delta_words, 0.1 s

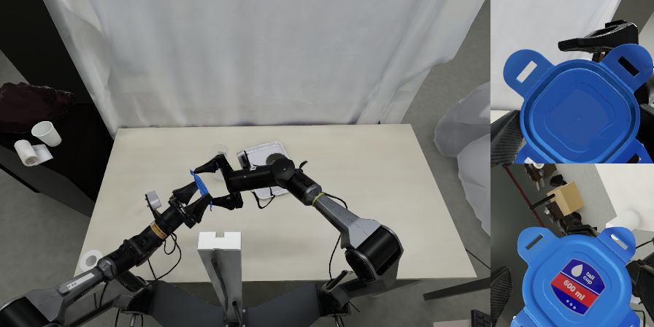R -107 658 353, -94 35 3, 30 83 -47, 99. L -125 664 337, 72 -20 67, 48 -56 -68, 87. Camera 990, 0 84 54, 100 0 0

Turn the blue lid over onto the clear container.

R left 4 down 2 near 1 cw 1 tipright 1 L close 11
